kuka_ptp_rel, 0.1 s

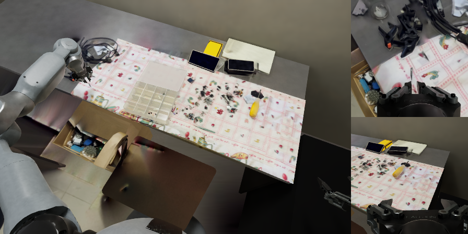R joints -128 29 104 113 64 -35 -34, 418 -446 234, 75 31 -58, 38 -93 -1, 101. L joints 156 28 -117 -55 -153 34 -64, 560 639 60, 18 25 -95, 83 -56 1, 13. Camera 137 -9 879, 42 16 -89, 35 -94 0

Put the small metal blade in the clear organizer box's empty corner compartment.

L: PTP_REL {A1 0.11, A2 0.02, A3 0.03, A4 0.35, A5 0.20, A6 0.17, A7 0.43}
L: GRIP(13.0)
